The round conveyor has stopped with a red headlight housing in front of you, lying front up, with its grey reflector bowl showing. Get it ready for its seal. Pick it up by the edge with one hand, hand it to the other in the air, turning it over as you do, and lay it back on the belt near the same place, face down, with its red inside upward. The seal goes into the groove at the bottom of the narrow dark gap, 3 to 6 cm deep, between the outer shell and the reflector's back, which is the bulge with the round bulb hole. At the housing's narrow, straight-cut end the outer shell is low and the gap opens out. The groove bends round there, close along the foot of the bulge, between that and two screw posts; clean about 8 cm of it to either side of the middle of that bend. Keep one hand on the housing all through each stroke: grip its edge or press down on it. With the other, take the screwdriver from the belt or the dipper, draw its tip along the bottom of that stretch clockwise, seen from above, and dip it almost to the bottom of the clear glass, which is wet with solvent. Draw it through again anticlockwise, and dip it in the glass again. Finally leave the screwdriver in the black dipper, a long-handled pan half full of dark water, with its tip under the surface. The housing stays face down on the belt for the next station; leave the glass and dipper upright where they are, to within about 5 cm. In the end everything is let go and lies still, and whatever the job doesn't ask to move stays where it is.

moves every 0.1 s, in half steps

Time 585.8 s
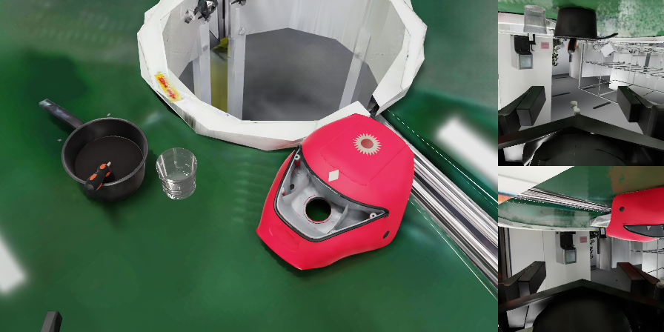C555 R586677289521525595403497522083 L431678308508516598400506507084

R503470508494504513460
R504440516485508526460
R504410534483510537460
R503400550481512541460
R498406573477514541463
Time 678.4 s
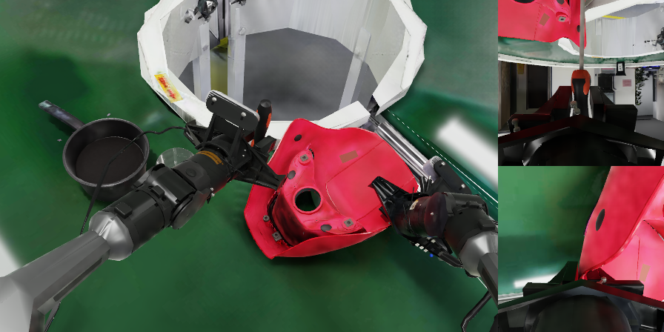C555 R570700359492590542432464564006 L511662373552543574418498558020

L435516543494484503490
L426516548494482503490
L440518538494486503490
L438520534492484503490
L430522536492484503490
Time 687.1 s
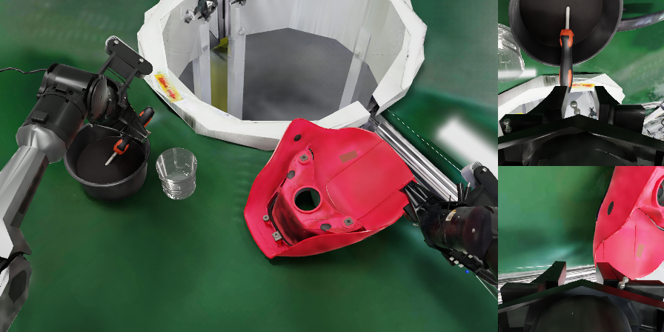C555 R576685348495589546435462565035 L452674394502582557420467551030

L502490500502500500500
L504496501
hold
L504502501
L502502502
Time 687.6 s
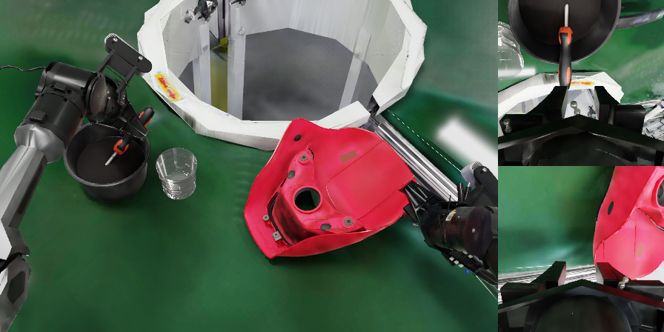C555 R576685348495589546435462565035 L452673394502582557420467550030

L502502502
hold
hold
hold
hold
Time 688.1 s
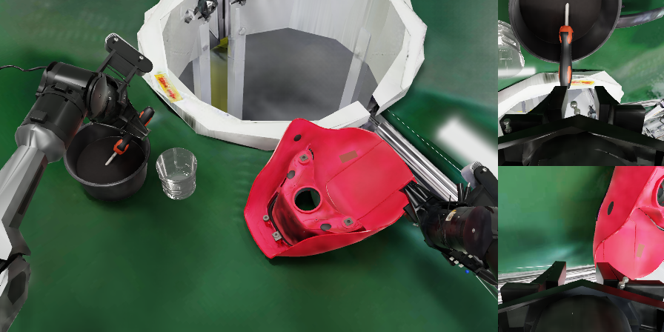C555 R576685348495589546435462565035 L452672394502582557420467550030

hold
hold
L500504500
hold
hold
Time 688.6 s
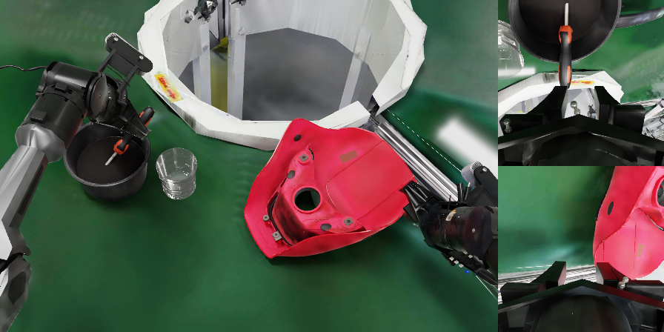C555 R576685348495589546435462565035 L452672394502582557420467550030

done
